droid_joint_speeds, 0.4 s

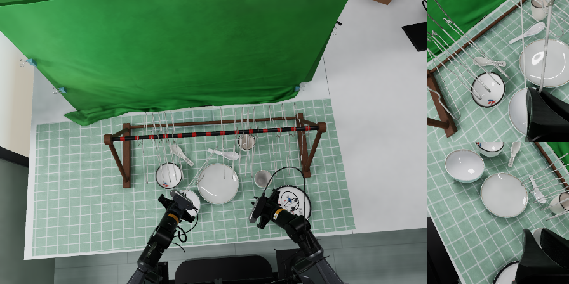R joints 26 65 -56 15 48 -46, 254 -122 232, 45 44 -78, 85 -47 22, 15. L joints -32 65 -54 10 39 5, 289 146 225, 63 -26 -73, -60 -77 -24, 2. Camera 165 41 1524, 24 -2 -97, -7 -100 0

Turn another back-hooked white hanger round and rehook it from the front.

[0.31, 0.62, -0.29, -1.35, -0.10, 2.63, 0.85, -0.09, 0.94, -0.73, 0.45, 0.15, -1.41, 1.00]
